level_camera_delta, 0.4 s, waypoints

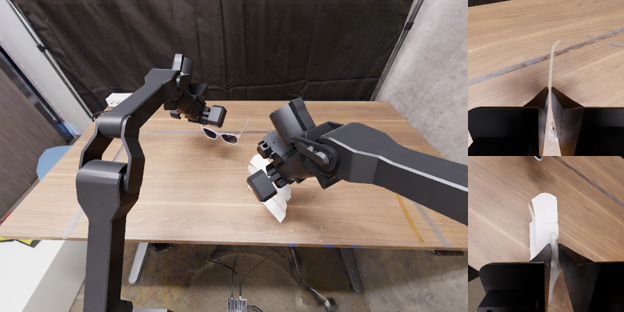R 106 387 308, -13 84 53, 84 -19 51, 7. L -99 398 546, 31 81 49, 90 -9 -42, 1. Camera 540, -1 73 69, 100 1 0

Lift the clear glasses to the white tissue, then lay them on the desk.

R440447497503453493493 L574475456502520492499
